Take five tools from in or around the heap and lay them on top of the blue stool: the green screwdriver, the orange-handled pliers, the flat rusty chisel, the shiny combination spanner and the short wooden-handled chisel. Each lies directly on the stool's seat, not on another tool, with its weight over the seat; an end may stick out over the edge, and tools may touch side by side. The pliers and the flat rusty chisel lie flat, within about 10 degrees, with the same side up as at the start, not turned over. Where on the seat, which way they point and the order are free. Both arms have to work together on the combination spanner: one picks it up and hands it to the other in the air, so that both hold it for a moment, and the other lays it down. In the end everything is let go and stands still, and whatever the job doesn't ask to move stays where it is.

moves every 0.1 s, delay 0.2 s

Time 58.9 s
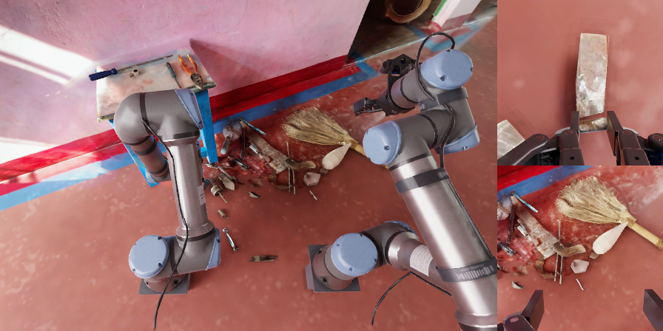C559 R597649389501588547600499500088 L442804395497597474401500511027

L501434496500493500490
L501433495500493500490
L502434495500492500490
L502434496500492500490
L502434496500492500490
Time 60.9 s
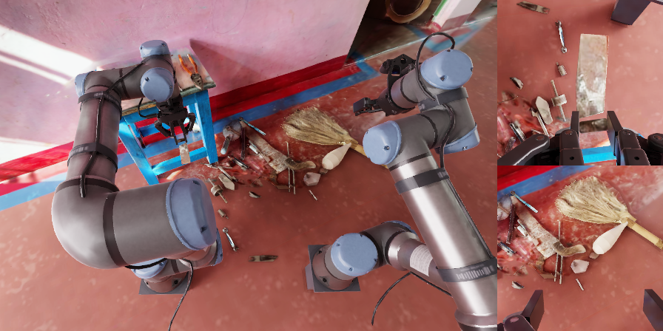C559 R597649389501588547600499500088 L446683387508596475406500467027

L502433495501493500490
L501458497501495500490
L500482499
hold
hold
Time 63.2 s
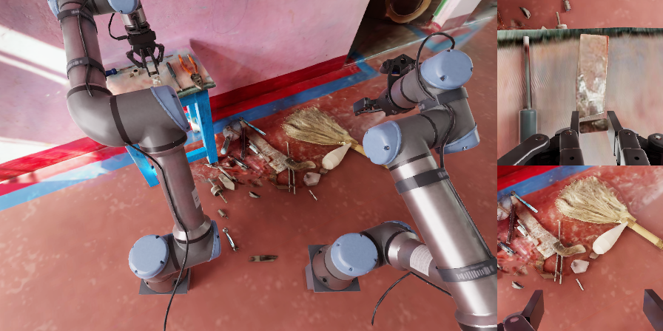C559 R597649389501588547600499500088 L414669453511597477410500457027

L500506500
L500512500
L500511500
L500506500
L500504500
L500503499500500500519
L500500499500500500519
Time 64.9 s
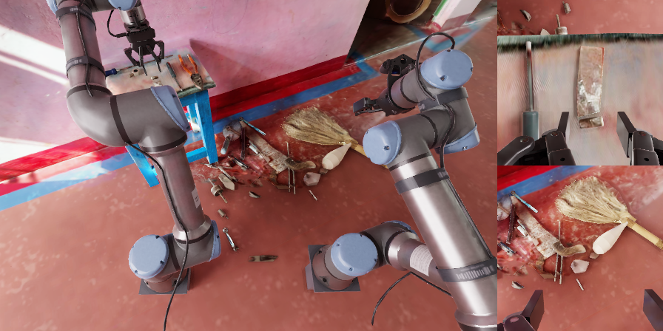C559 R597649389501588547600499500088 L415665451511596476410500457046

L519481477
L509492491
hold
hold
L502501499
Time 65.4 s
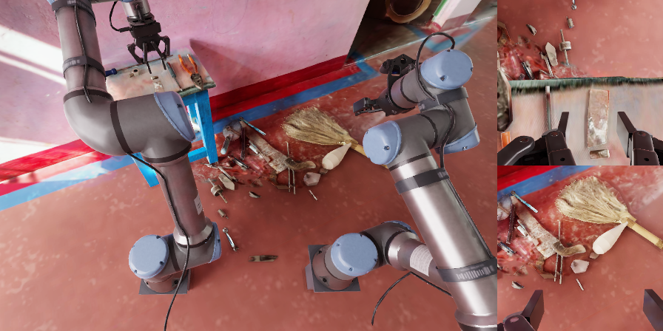C559 R597649389501588547600499500088 L424655441511597476410500457046

L503504494
L506508488501499500500
L510511480
L513515474502498501500
L515520468502498502500
L517525462503498502500
L518530457503498502500
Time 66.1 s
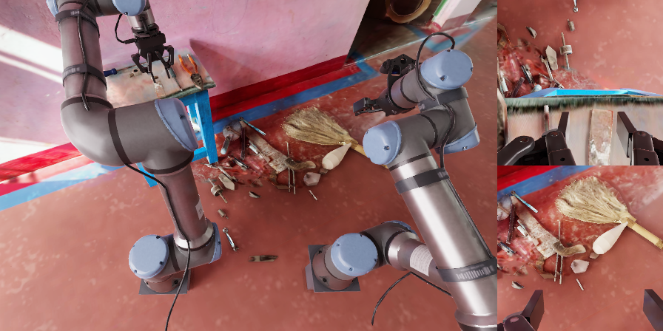C559 R597649389501588547600499500088 L428661434511597478411500455046

L518534453503498501500
L518537451502498501500
L518538450502498501500
L517537452502498501500
L515535456502498501500
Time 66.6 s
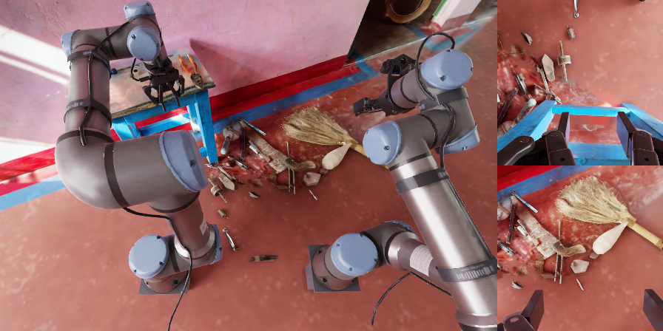C559 R597649389501588547600499500088 L436676414509598482412499452046

L512531463
L510524471502499501500
L506515482
L503506492
L500502498
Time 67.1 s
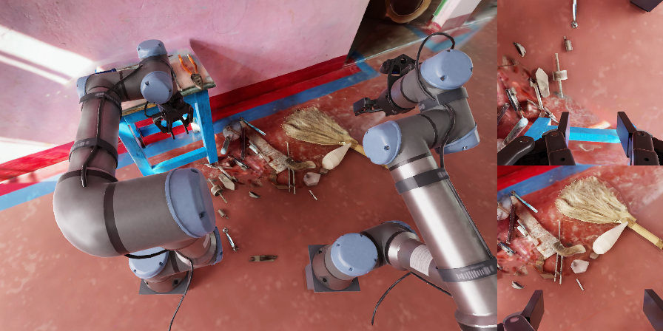C559 R597649389501588547600499500088 L443690396508598484413499450046

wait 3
L500502501
L501509505
L502519510500499501500
L504530514
L506539516501499501500
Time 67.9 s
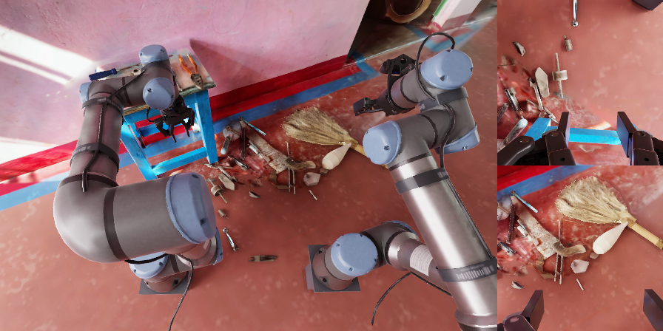C559 R597649389501588547600499500088 L444693396508599485414499450046

L509548518501499501500
L511556518501498502500
L514563517501498502500
L516569513502498502500
L519573509502498501500
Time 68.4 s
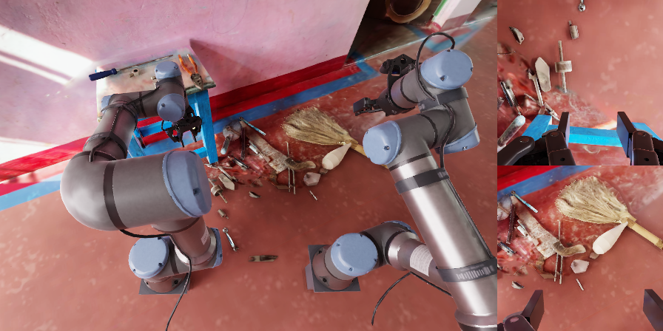C559 R597649389501588547600499500088 L447713404506599487415498448046

L520575503502498502500
L522576497502498502500
L523575490502498502500
L523573483502498501500
L522570477502498501500
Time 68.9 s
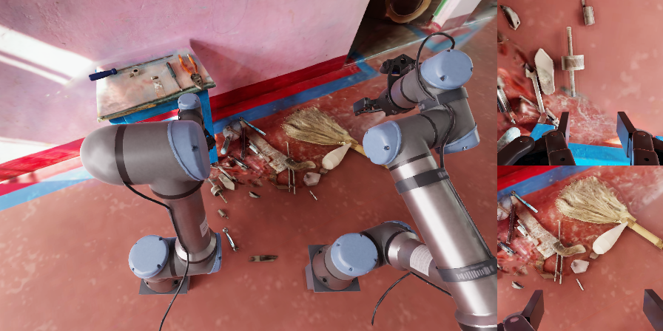C559 R597649389501588547600499500088 L456747407503600491417497445046

L522566471502498501500
L520560467502497501500
L519553464502497501500
L516546462503498501500
L515540461502498501500
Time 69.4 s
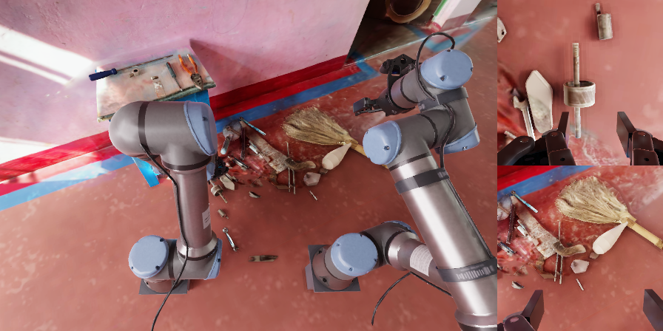C559 R597649389501588547600499500088 L466778396502600495419498442046

L512533462502498501500
L510527465
L508522467502499500500
L506517471
L505512476501499500500
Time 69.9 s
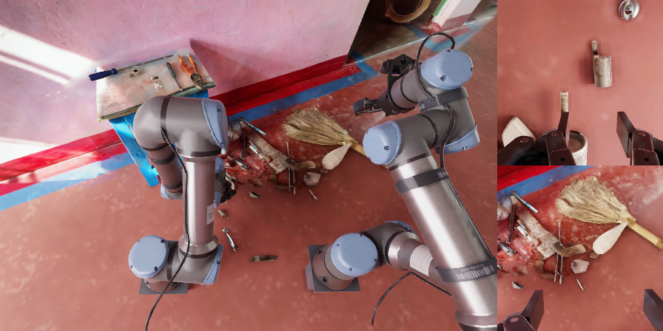C559 R597649389501588547600499500088 L473794379500600498421499439046

L503508483
L502505489
L500502495
hold
hold
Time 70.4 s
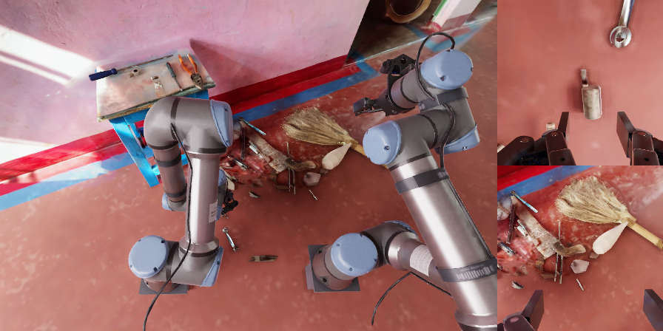C559 R597649389501588547600499500088 L475798371500600499421500438046

hold
hold
L499506500501499500500
L499512501501498500500
L499511501
L499511502500498500500
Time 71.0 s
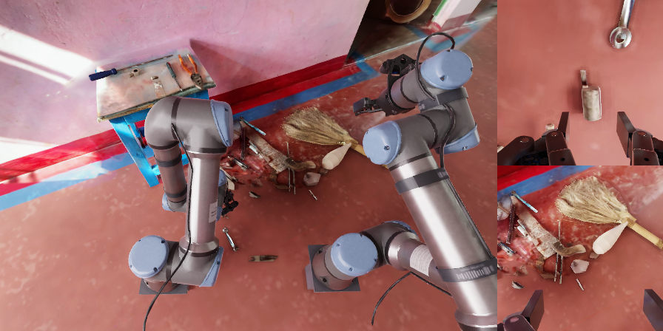C559 R597649389501588547600499500088 L474799370500600500421500438046

L498512503
L498511502
L499511502
L500513502
L500511502
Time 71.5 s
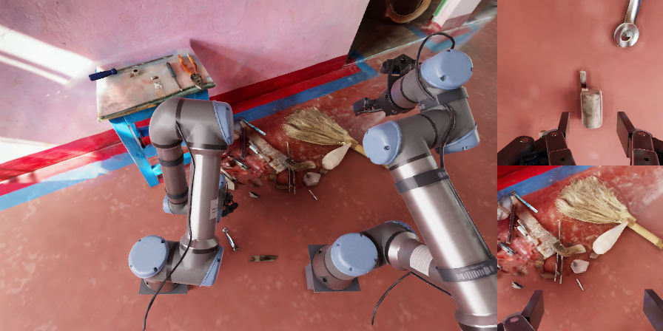C559 R597649389501588547600499500088 L474804371500600500423500436046

L500511501
L500512501
L500511501
L500508501
L500507501
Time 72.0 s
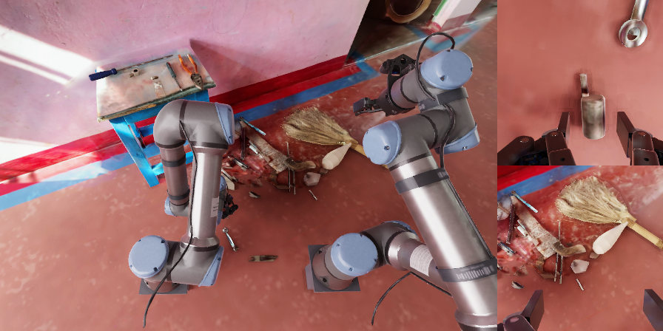C559 R597649389501588547600499500088 L474810371500600500423500436046

L500506501500499500460
L500502501500499500460
L500500501500499500460
L500500501500500500470
L500500501500500500477
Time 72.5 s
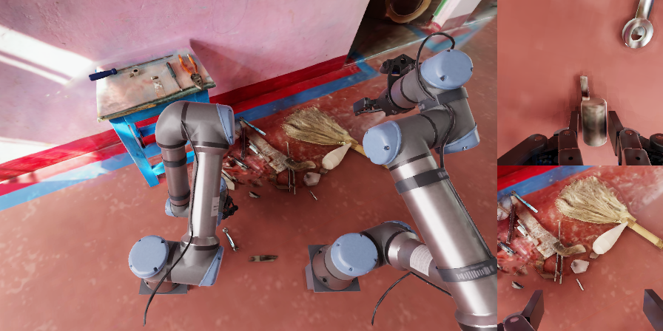C559 R597649389501588547600499500088 L474812371500600500423500436027

L500500501500500500477
L500500501500500500477
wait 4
L500486501
L499471501
L494452505
L488445509500501500490
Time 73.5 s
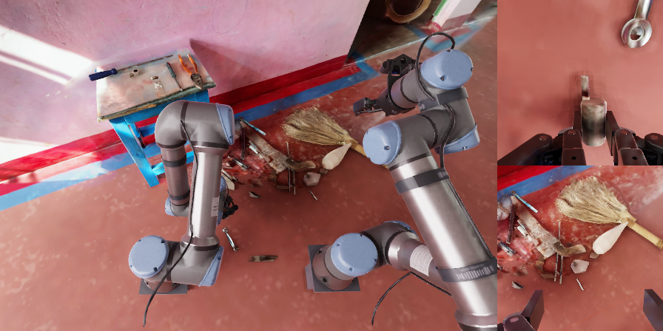C559 R597649389501588547600499500088 L474809371500600500423500436023

L482441514500502500490
L479442516500503500490
L477443518501503500490
L477443518501503500490
L477443517500503500490
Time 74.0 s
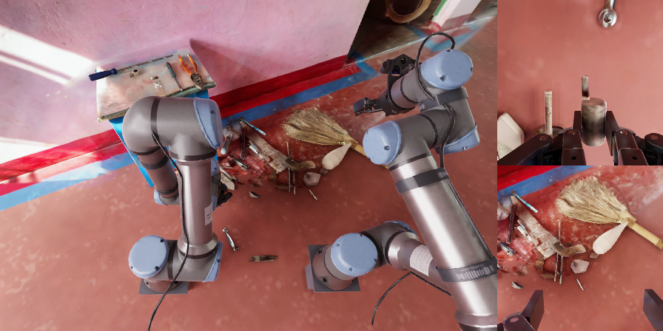C559 R597649389501588547600499500088 L467784376500600499422500438023

L477443518500503500490
L477443519
L477443519501503500490
L477443518
L476442518501503500490
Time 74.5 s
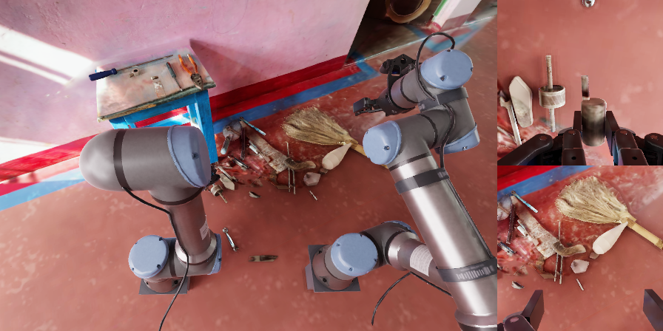C559 R597649389501588547600499500088 L456758383500600499419500442023

L476443518500503500490
L477442518500503500490
L477443518500503500490
L477442518
L476443518501503500490
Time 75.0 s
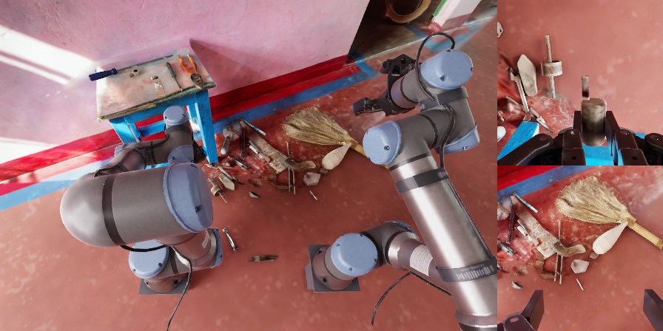C559 R597649389501588547600499500088 L445732390500600499416500446023

L477443518501503500490
L477443518500503500490
L477442518500503500490
L477442518
L477443517501503500490
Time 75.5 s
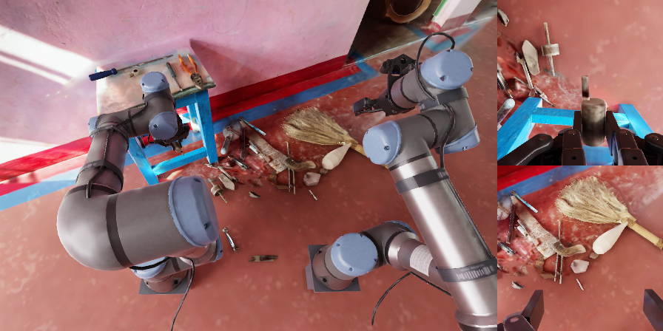C559 R597649389501588547600499500088 L435706398501600500414500449023

L477443518500503500490
L477444517500503500490
L477443518500502500490
L476444517500503500490
L476444518500503500490
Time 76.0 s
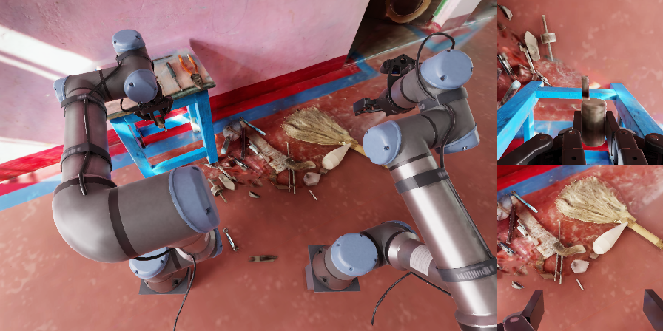C559 R597649389501588547600499500088 L424679406500600500411500454023

L476444517500503500490
L485464511
L494486505
hold
hold
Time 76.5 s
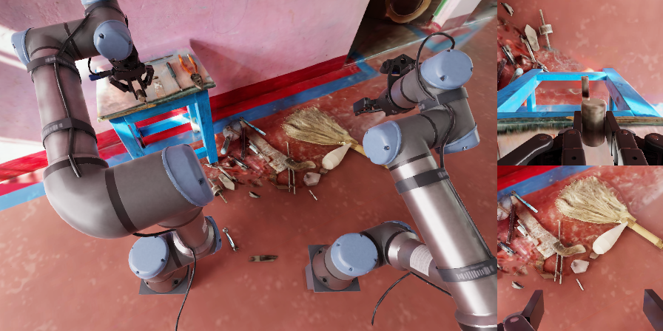C559 R597649389501588547600499500088 L414657412500600500410500457023

L492506518
L475521556
L461538590
L464540582
L481524543
L494506511
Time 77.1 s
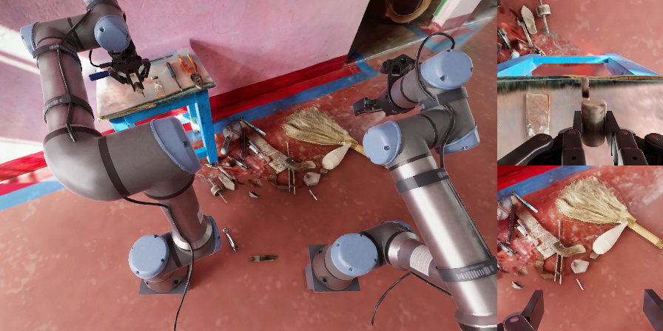C559 R597649389501588547600499500088 L405666433501600500410500457023

hold
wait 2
L500505501
L500511501
L500512500
L500509499
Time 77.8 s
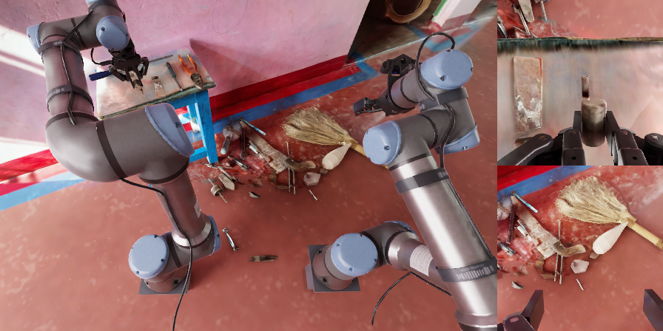C559 R597649389501588547600499500088 L401671440500600500410500457023

L500507499
L500505500500500500519
L500501500500500500519
L500499500500500500519
L500499500500500500512
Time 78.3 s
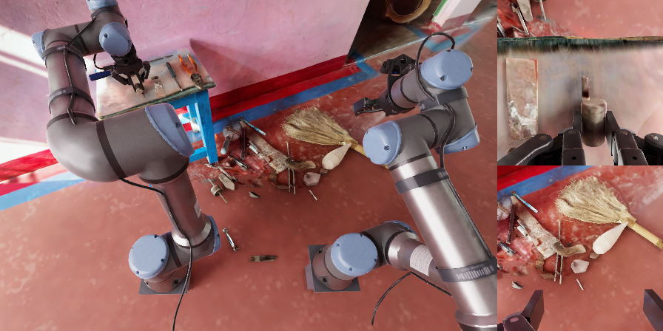C559 R597649389501588547600499500088 L401674439500600500410500457027

L500498500
L500498500
L500487499
L501477499
L509467489500500500506
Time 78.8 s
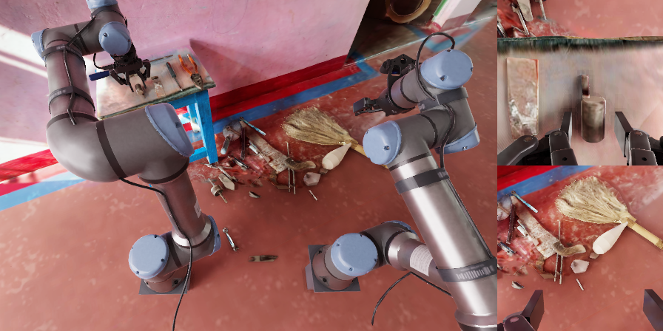C559 R597649389501588547600499500088 L401674439500600500410500457042

L516465480500500500506
L525466470500500500513
L527469467500500500507
L519482477500500500506
L508493490
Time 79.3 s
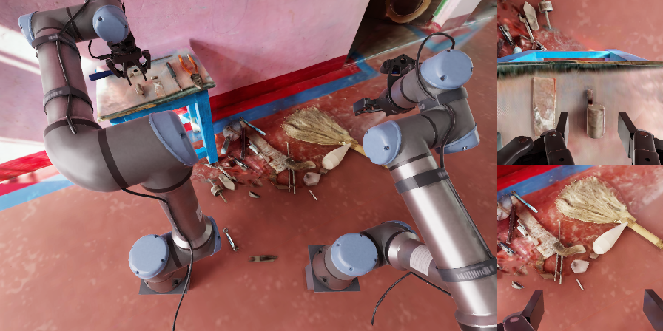C559 R597649389501588547600499500088 L407659432500600500410500457052

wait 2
R499501501
R495504505499497499500
R488508511499493498500
R480514517498488496500
R473519521498484495500
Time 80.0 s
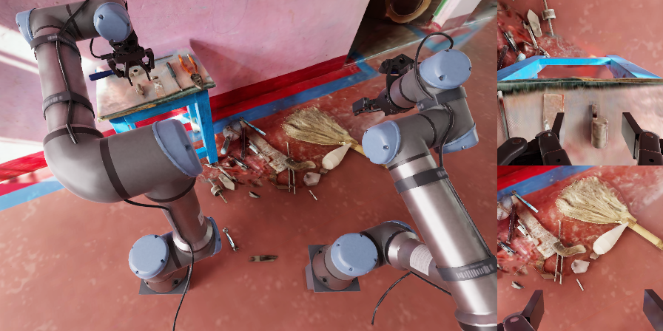C559 R596649390500589546600499502088 L411656428500600500410500457055

R467525525497481494500
R460529528497478493500
R453535529497475492500
R447539528497471491500
R442545525497469490500
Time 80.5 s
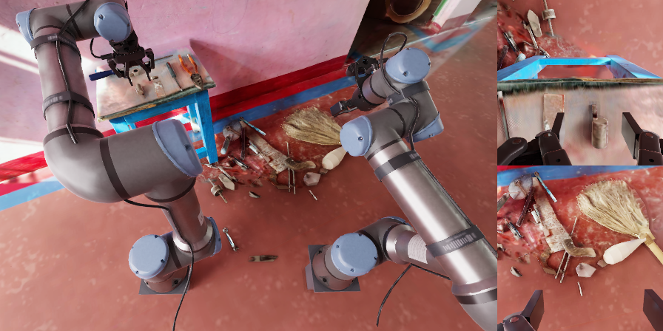C559 R581659400496590543595490530088 L411656428500600500410500457055

R437549522497466490500
R432555518497464489500
R428559513497462489500
R426563506497461489500
R425566498497459489500
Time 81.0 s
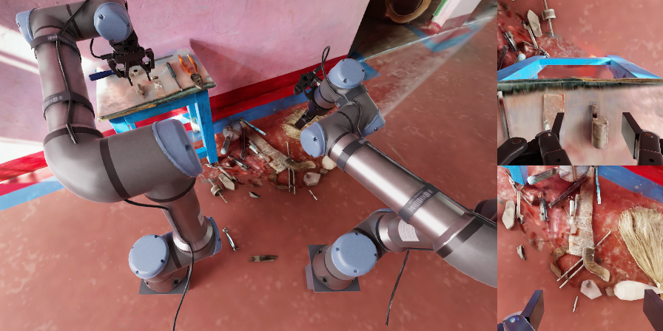C559 R553681410490593535564479574088 L411656428501600500410500457055

R425570490498458489500
R427572483498457489500
R430574475498456490500
R435574468498455490500
R440575460499455490500
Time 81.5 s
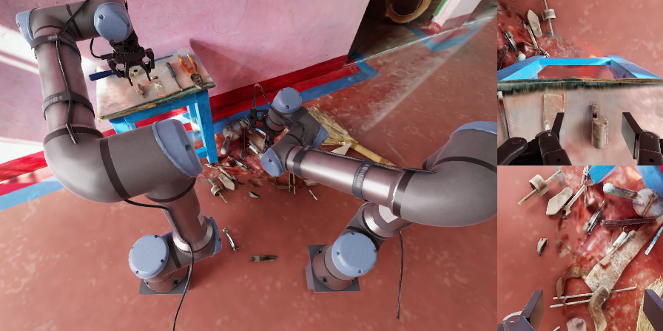C559 R518712406487596525500475597088 L411656428501600500410500457055

R446574455499455491500
R453572450499456491500
R460570447498456492500
R467567445499457492500
R475564444499458493500
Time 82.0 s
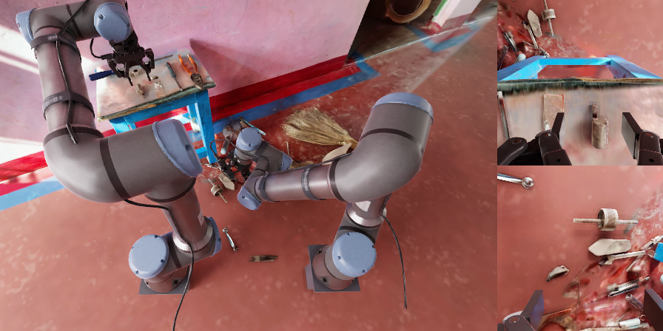C559 R493746386488598514433482572088 L411656428501600500410500457055

R482560444499460494500
R488556445499462494500
R493551448499463494500
R498546451499466495500
R503541455498468495500
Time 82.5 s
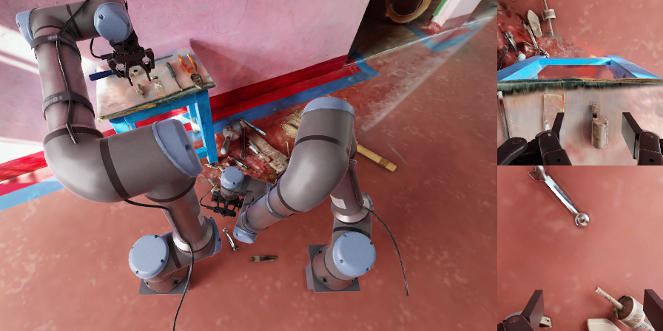C559 R484774360492600506402491516088 L411656428501600500410500457055

R505537459498471496500
R507532465499474496500
R508527470499478497500
R508522475499481497500
R507517480499485498500
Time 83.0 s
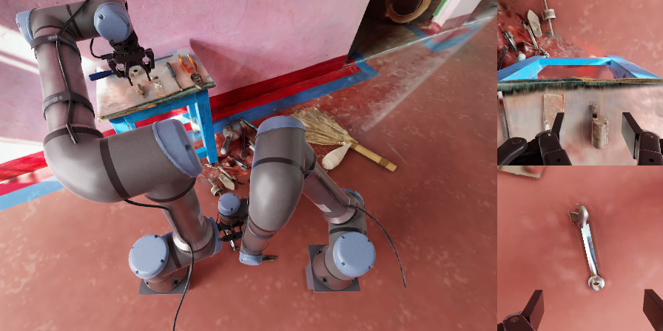C559 R486792341497600501405498469088 L411656428501600500410500457055

R505512485499489499500
R504507491500494499500
R502503496500497500500
hold
hold
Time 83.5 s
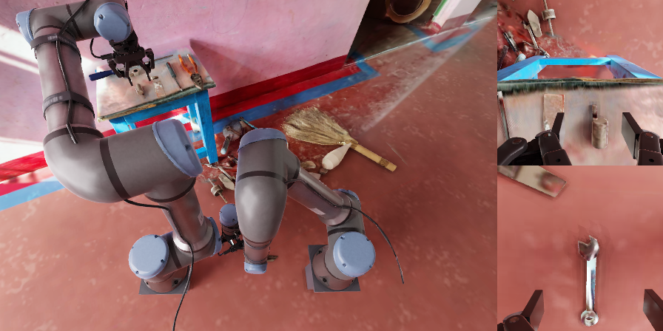C559 R488798334500600500413500451088 L411656428501600500410500457055

hold
hold
R500506500500500499460
R499511500500501499460
R498514501500501500460
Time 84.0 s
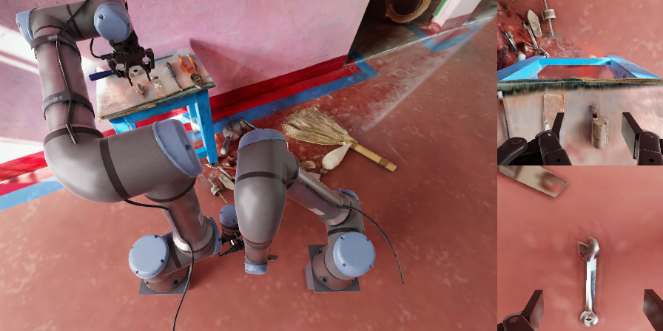C559 R489798334500600500413500451087 L411656428501600500410500457055

R498514501500501501473
R498514501500501501489
R498514500500501500494
R498514500
R498514500
